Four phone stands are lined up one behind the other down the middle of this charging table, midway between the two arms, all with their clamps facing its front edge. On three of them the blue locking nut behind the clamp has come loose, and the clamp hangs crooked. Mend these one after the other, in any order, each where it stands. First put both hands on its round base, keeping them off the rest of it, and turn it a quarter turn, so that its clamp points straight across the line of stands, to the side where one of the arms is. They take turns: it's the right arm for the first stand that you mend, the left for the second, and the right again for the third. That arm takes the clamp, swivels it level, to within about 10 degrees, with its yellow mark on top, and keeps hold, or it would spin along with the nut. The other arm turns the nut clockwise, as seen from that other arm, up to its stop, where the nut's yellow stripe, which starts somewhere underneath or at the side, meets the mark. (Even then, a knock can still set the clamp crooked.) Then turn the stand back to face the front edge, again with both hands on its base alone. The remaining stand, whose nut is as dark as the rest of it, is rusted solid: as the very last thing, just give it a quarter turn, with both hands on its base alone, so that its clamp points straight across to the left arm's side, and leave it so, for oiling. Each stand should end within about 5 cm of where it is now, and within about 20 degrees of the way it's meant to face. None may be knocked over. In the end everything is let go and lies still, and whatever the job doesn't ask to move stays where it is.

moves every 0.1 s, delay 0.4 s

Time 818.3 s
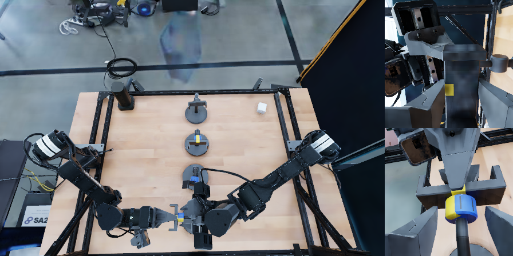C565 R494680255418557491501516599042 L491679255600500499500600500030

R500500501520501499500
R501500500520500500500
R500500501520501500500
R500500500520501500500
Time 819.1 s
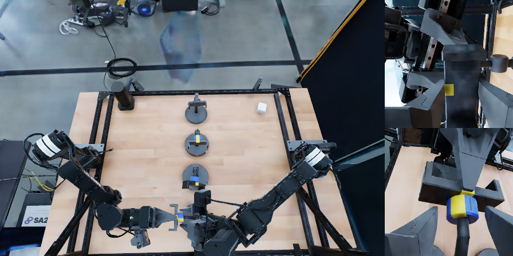C565 R494680256418553522501463593042 L491679255600500499500600500030

R501500500520501500500
R500499501512500500475
R500500500504500500475
R500500500500500500483
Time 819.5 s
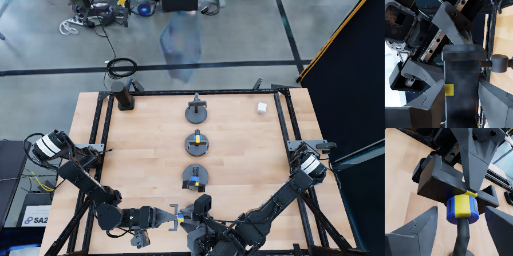C565 R494680256419545536501439579042 L491679255600500499500600500030

R500500500499500500491
R500501500500500500491
R500500500500500500491
R501502499492500500490
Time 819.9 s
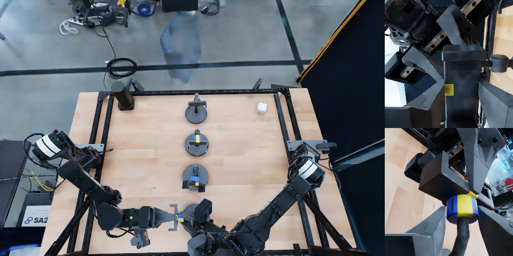C565 R494680256418540542501428569028 L491679255600500499500600500030

R500501500484500500490
R500500500480500500490
R500501500480499500490
R500501500480499500490
R500501499480499500490
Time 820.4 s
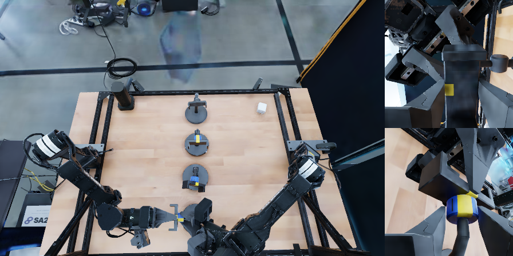C565 R494680256418542540501433574028 L491679255600500499500600500030

R500501499481500500490
R500501499480500500490
R500501499480499500490
R500501499480499501490
